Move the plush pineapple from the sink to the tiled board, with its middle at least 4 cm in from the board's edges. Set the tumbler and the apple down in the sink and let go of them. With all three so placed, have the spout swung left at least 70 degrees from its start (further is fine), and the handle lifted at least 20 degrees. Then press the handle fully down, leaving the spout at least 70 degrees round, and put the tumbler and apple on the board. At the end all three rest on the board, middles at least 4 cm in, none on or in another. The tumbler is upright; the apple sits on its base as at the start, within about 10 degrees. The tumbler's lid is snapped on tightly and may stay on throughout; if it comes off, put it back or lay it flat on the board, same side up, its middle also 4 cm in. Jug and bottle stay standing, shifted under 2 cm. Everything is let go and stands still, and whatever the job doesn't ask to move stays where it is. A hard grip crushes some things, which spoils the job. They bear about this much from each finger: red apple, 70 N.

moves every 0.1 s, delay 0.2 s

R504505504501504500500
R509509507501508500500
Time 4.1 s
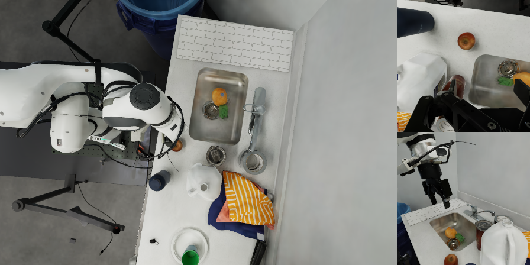C586 R479717267509598485500515599087e357620280

R515516512502513500500
R522521517503516499500
R529526521504520499500
R533529523504524500500
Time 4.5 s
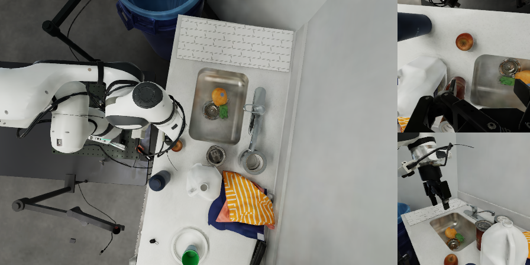C586 R480719269508598484507515599087e360619280

R537531524504526500500
R539532525505527500500
R540533525505527500500
R540533525506527500500
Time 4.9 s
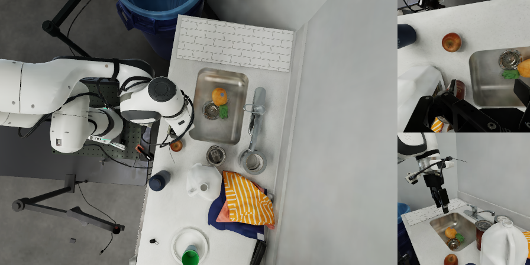C586 R486728275506599485529512595087e372616282

R541533526506527500500
R541533526506528500500
R540533527505528500500
R540533527505528500500
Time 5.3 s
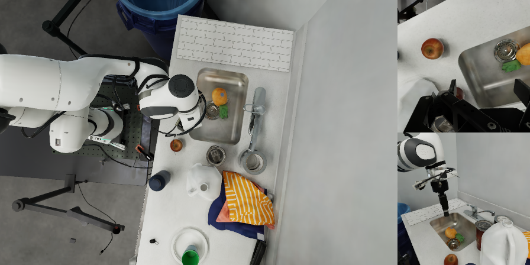C586 R495737282503599488553509584087e389614282

R540533527505527499500
R540533526505527499500
R540534525505527499500
R540534525505527499500
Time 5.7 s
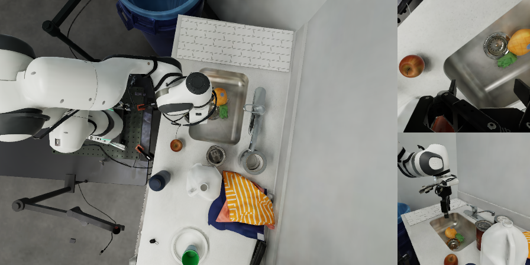C586 R504747290501600492574505567087e405616281

R540534525504527499500
R540535526504526500500
R538536524503523500500
R535535520502520499500
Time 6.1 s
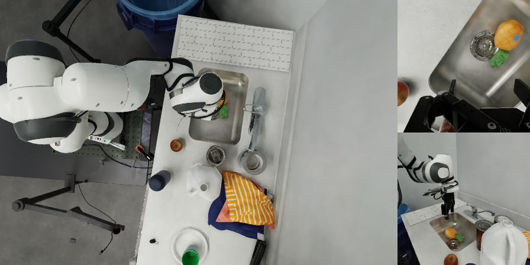C586 R512756297500600497589502545087e419620280

R528528513501514499500
R523525508500511499500
R520521505500508499500
R518518504499507499500
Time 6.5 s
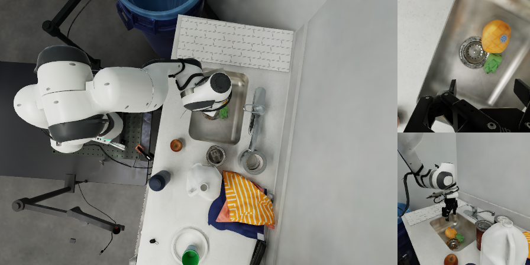C586 R519766303499600500596501528087e431626280

R516515504499505499500
R514513503499504498500
R512512501499503498500
R511511500
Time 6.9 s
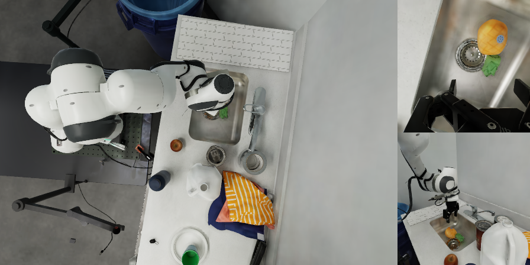C586 R522771304498600501598501522087e436629280

R510510499
R510510500
R510510500
R510507500
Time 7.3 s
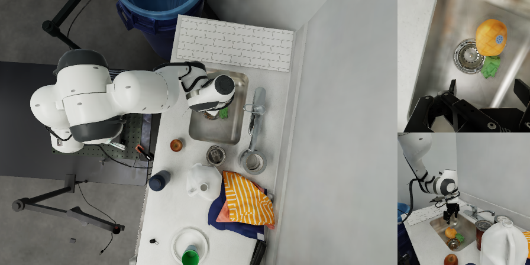C586 R523774305499600501598501520087e439631280

R509505500
R509502500
R508501499
R508500499
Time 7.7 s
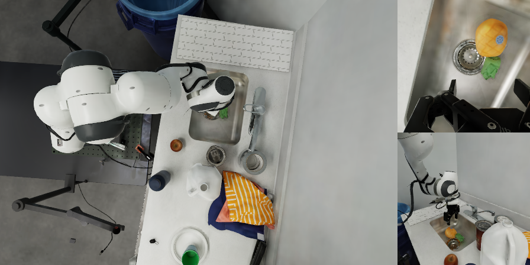C586 R523776305499600501598501520087e440632280

R508500499
R507501500
R504501500
R502501500
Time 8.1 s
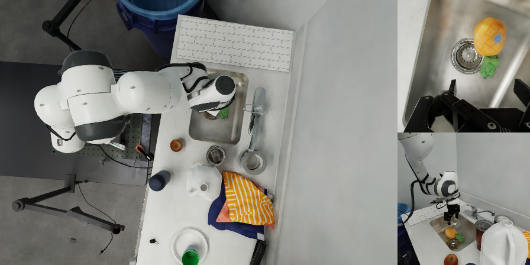C586 R524776304500600500598500520087e440632281

hold
hold
hold
hold
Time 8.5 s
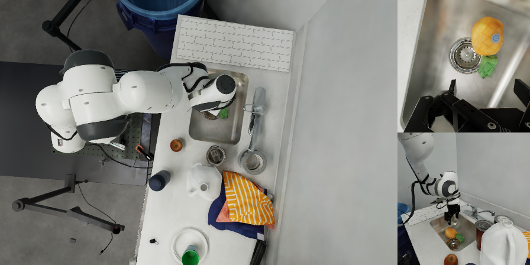C586 R525777305500600500598500519087e441633281

R502507500
R504514501
R507524501500501500500
R509531502
R512539502500502501500
R514544502
R516548502500502500494
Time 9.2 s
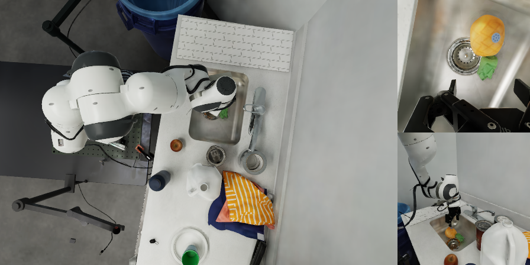C586 R526781304500600500598500519087e444636281

R517550501500501500494
R516550501500501500488
R516549500500500500492
R514545500501500500494
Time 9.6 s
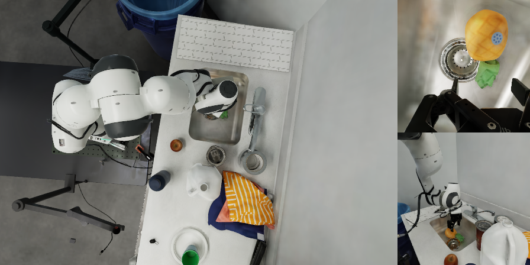C586 R529796305500600500599500517080e453646283

R513542500
R511537501
R509533501
R507529501
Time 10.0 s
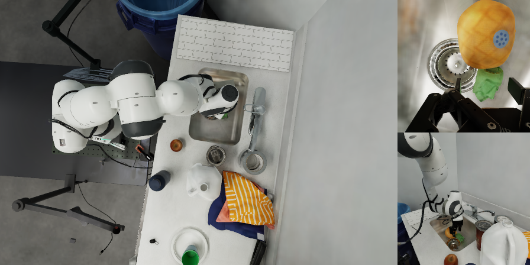C586 R532809304499600500599501517073e460656284

R505526501
R505517501
R504509501
R504503500
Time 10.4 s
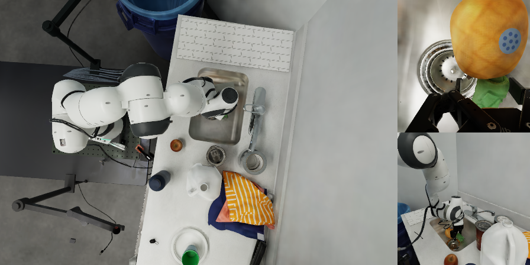C586 R533819304499600500599501516073e464663284

R503499500
R503498500500500499460
R502498500500500500460
R501499500500500500460
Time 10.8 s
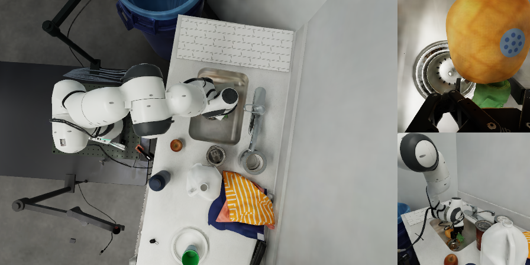C586 R534820305499600500599500516072e465666285

R500499500500500500460
R499499500500500500460
R499499500500500500460
R499499500500500500464
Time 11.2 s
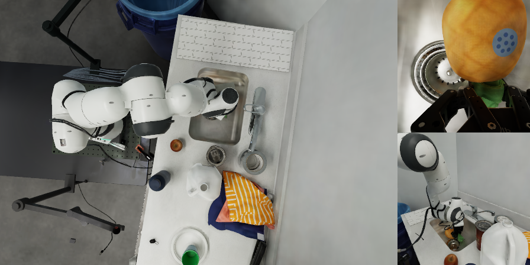C586 R534820305500600500599500517038e464666285

R499499500500500500464
R499499500500500500464
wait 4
R499492500
R499486500
R498476500
R496467500
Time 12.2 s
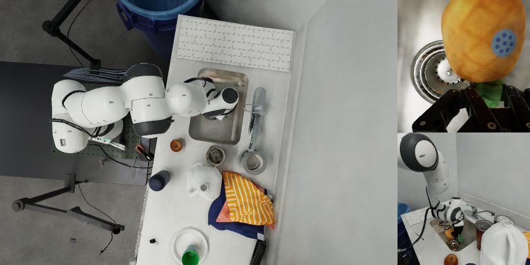C586 R534820305500600500599500517035e464665285

R491458500
R486452500
R482448501
R479446502501500503490
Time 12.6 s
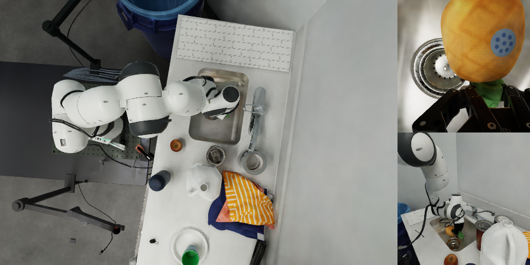C586 R536813305502600500599498517035e462660285

R476446503501500503490
R474446503501500503490
R474447502501500503490
R474448501501500503490
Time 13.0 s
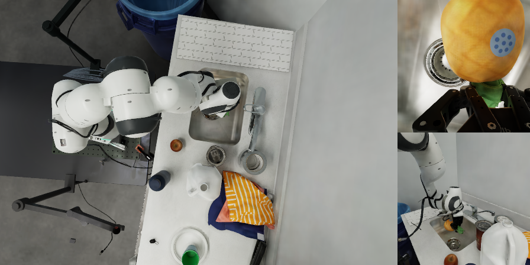C586 R535799305503600499599498517035e456650285

R474449501501500503490
R474450501501499503490
R475450501501499503490
R475449500502499503490
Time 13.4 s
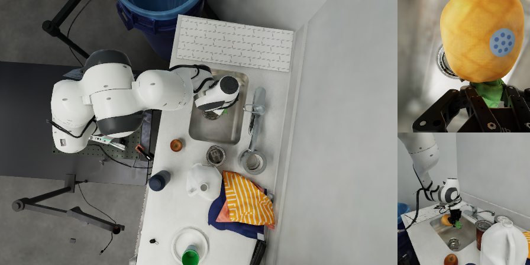C586 R531785306502600499599498516035e448640284

R479462500502499503490
R483476499
R486488498
R488496499
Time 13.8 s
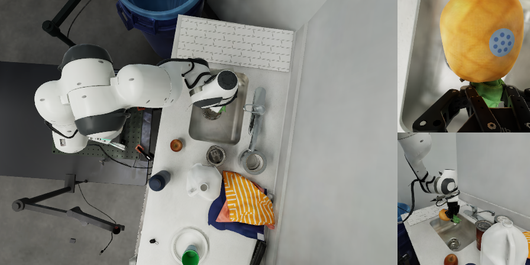C586 R527773307502600499599498516035e440632284

R490499499
R492498500
R494497500
R497496500
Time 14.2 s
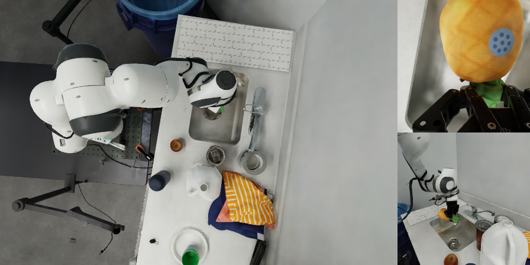C586 R525772306501600499599500517035e438631283

R498496500
R499497500
hold
hold
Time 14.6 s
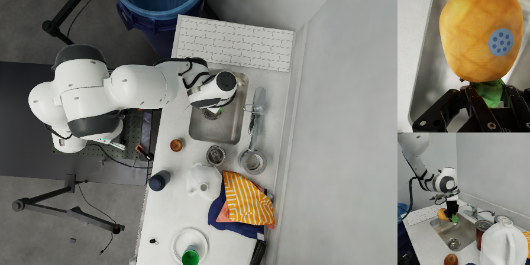C586 R524771306499600500599501517035e437630283

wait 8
R500501507
R499501514
R497501524
R496501532
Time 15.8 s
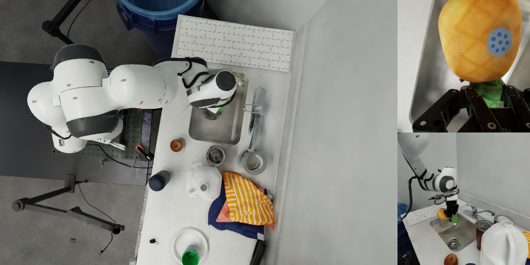C586 R524771306499600500598501517035e437630283

R495501541
R495501546
R496501548
R497501549499503499490
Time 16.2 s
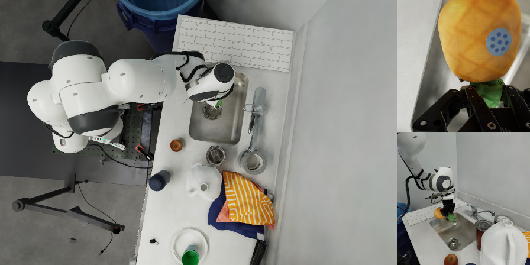C586 R522771315499600501598501519035e437630285

R499501548499503499490
R499502548499503500490
R500503548
R501504548
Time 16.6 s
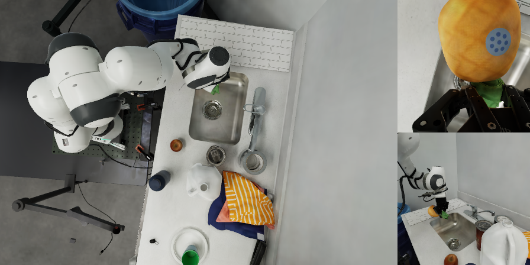C586 R518770330500600501598500519035e436630290

R502505549
R502506549
R502507549
R502507549498502499490
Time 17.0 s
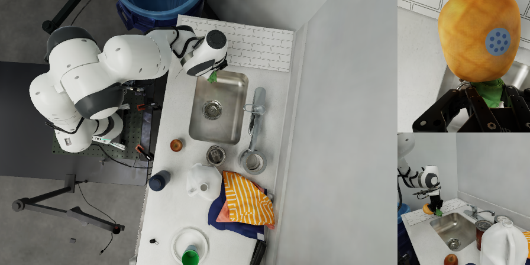C586 R516769344499600502598500518035e436631295

R502507548497502499490
R502506548497502499490
R503506548497502499490
R504506548497501499490
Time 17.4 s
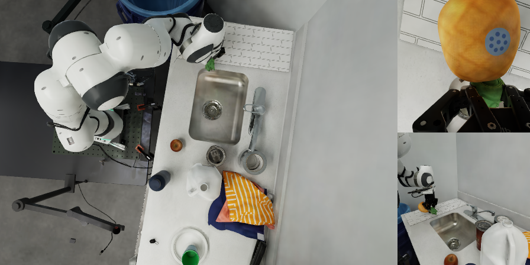C586 R513769358499600502598501518034e437633300

R505510544497501499490
R506514540497502499490
R508515527497502498490
R508519521497502498490
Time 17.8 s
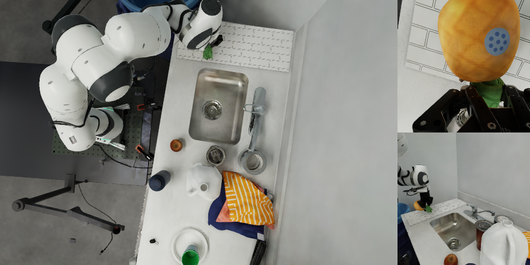C586 R510769372498600502598501519034e438636305

R509520516497502498490
R509518513497502498490
R510519511498502498490
R510518509498501497490
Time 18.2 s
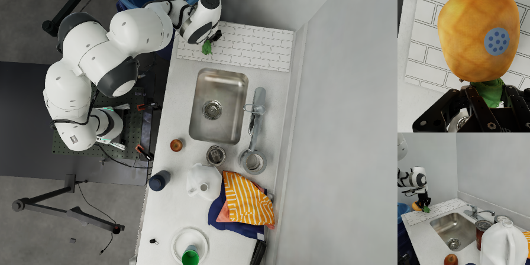C586 R509772378498600502598502518034e439640309

R511518507498501497490
R511517506498502497490
R511517506498502496490
R511517506498502496490
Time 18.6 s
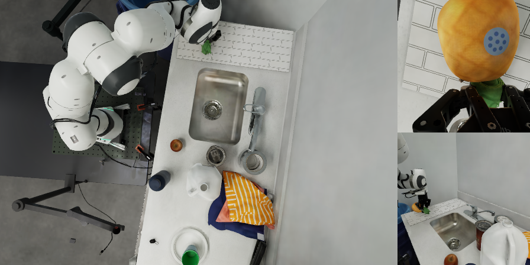C586 R509775379497600501598503518034e441642310

R511517505498501496490
R511514505498501496490
R512511505499501496490
R512508505499501496490
